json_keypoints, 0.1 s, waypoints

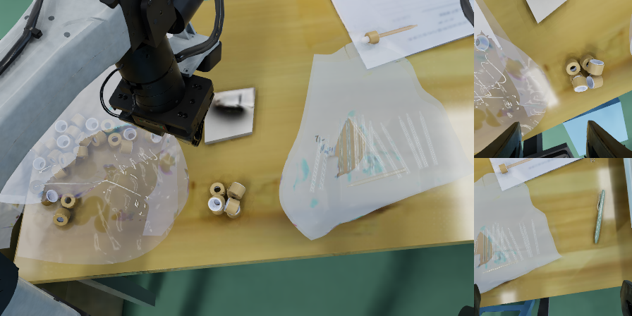R 272 -295 298, 44 0 -90, -1 -100 0, 98. L 257 111 158, -7 -7 -99, -35 -93 9, 46. Camera 0 1 700, 38 6 -92, 3 -100 -5
{"right": {"points": [218.8, -294.1, 405.4, 272.9, -235.4, 298.1, 271.3, -353.6, 297.8]}, "left": {"points": [266.3, 119.4, 276.9, 245.8, 80.2, 160.5, 269.0, 142.1, 154.5]}}

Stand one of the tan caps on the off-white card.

{"left": {"points": [269.5, 64.6, 231.4, 235.1, 40.2, 115.5, 256.0, 93.4, 112.2]}}
